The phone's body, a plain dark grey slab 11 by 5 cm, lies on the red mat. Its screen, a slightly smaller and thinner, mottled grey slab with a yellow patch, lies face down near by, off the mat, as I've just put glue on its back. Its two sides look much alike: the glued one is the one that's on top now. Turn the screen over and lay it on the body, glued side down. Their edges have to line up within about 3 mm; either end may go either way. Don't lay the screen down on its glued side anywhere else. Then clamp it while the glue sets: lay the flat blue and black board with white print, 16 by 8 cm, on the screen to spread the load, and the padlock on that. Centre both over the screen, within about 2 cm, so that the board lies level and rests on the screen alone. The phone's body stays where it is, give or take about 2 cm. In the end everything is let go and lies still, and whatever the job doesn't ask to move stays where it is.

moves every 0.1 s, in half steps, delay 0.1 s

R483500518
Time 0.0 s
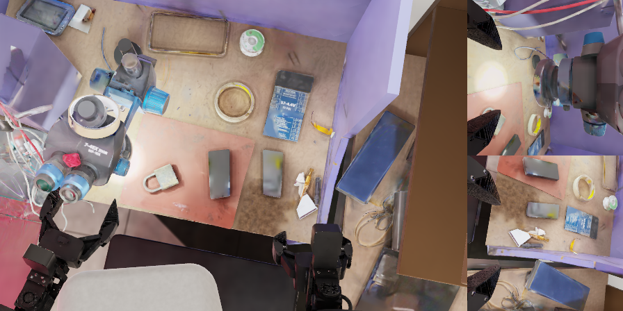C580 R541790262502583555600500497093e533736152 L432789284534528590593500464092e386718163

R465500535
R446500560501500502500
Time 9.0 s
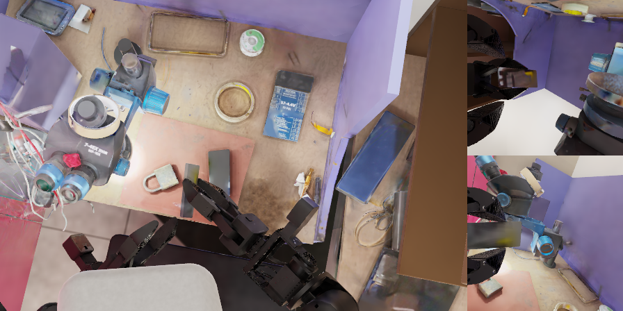C580 R482763284431522569541590512043e549738159 L472769266564462567460409487070e386733180

R503496503
R501494504
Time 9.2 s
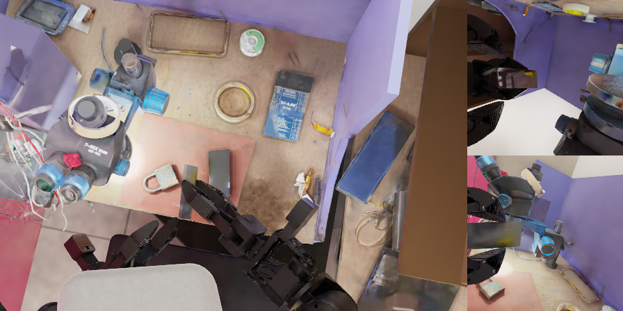C580 R481764283431522569540591512043e549738159 L472769266563462567460409487070e386733181

R501494504
R503494503
R501496504
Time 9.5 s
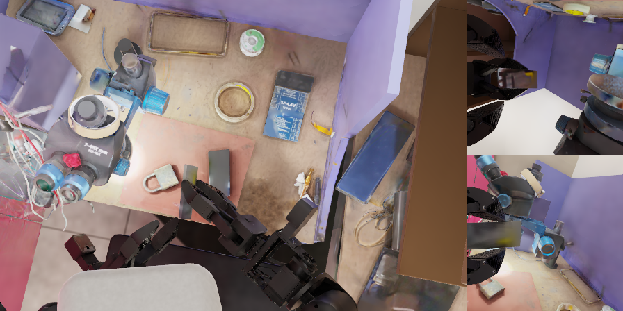C580 R481763283431522569540591512043e549738159 L473769266563462567459409487070e387733181

R501498504
hold
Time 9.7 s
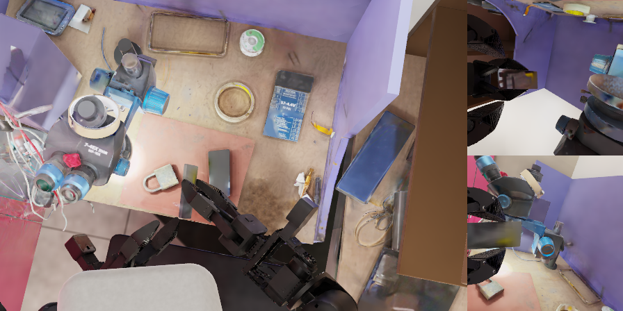C580 R481763284431522569540591512043e549738159 L473769266563462567459409487070e387733180

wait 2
L517490513502500499500
L535480528504498499500
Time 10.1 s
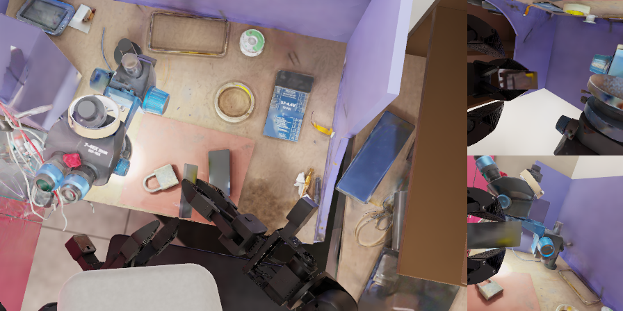C580 R481763284431521569540591513043e549738159 L473769267563462567460409487070e387734181

L535474530
L528478527
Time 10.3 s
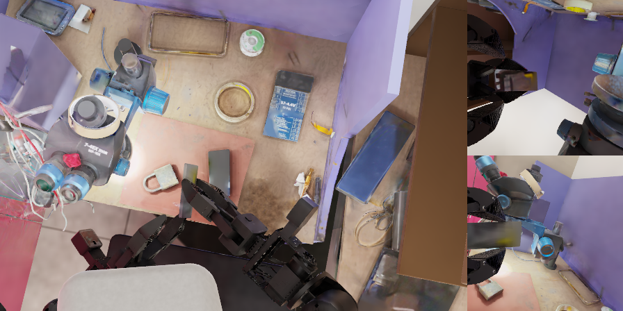C580 R481763284431521569540591513043e549738159 L477767269563461567459410486070e389735181

L520486521
L515486518e497508516
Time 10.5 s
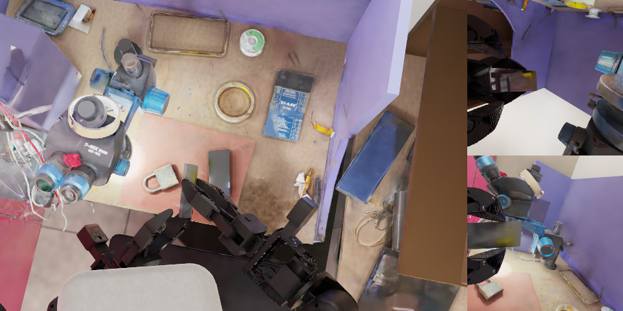C580 R481763284431521569540591513043e549738159 L480766272563461567459410486070e391736182

L508492510503500501460e494504513
L503496501503502501460
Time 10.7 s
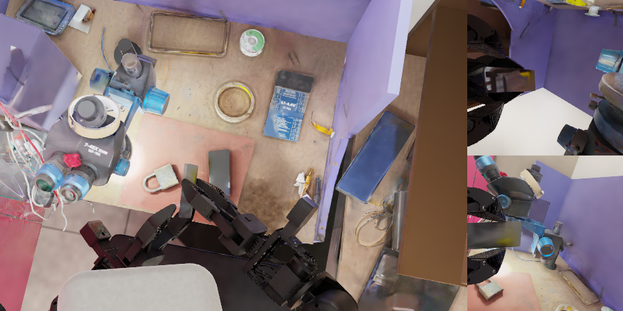C580 R481763284431521569540591513043e549738159 L481765274562461568459410486066e391737183

L499500498500500500460
L497500499500500500460
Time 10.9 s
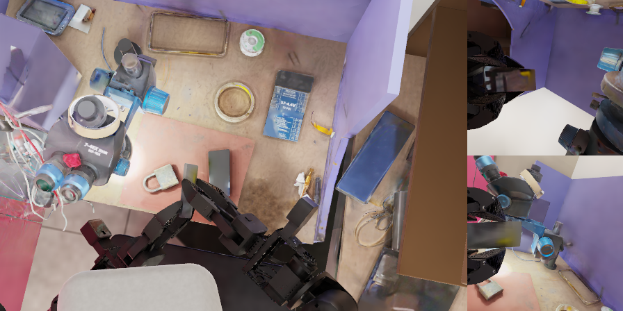C580 R481763284431521569540591513043e549738159 L481764274563461567459410485042e391737184

L498498501502500499460
L498498501502500499460
